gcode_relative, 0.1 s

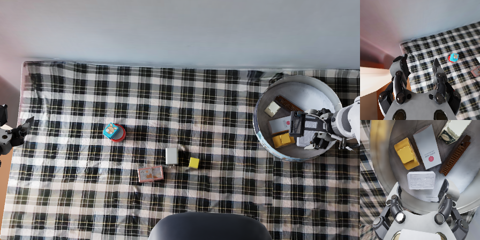R 462 -332 50, 2 33 -94, 100 -8 -1, 98. L 409 467 217, 82 -21 -53, -26 -97 -1, 60. Camera 187 30 1256, 23 2 -97, 8 -100 0

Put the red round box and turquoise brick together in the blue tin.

T1 G91 G1 X-0.6 Y19.9 Z12.8 A0.5 B-0.2 C-1.0 S98.6
T2 G91 G1 X0.0 Y0.0 Z0.0 A0.0 B0.0 C0.0 S59.7
